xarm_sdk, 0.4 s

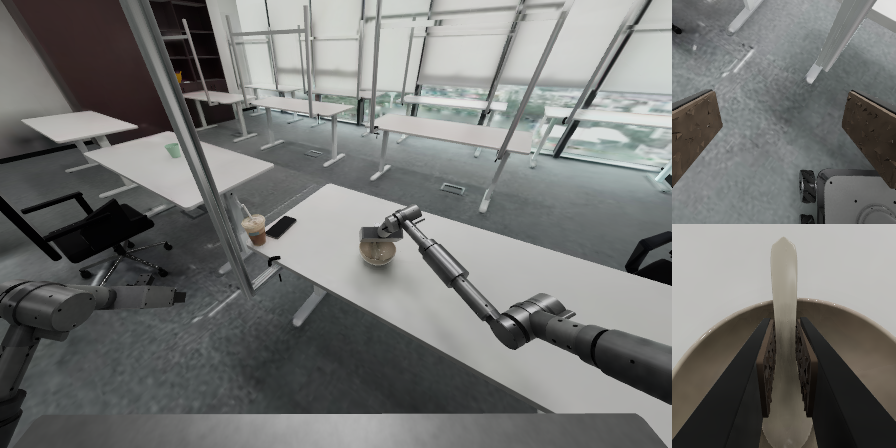R 813 -162 68, 63 1 -77, 1 -100 0, 12. L 439 453 199, 57 2 -82, 3 -100 0, 78. Base. Camera 79 0 715, 79 0 -61, 0 -100 -1
right.set_servo_cartesian([813.1, -162.0, 67.6, -179.7, -39.2, 0.5])
right.set_gripper_position(128)
left.set_servo_cartesian([438.5, 452.7, 198.6, -180.0, -34.8, 1.8])
left.set_gripper_position(848)
base.move(0.0, 0.0, 0.0)

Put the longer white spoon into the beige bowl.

right.set_servo_cartesian([812.4, -163.0, 65.7, -179.7, -39.6, 0.8])
right.set_gripper_position(321)
left.set_servo_cartesian([438.4, 452.5, 198.5, -180.0, -34.8, 1.7])
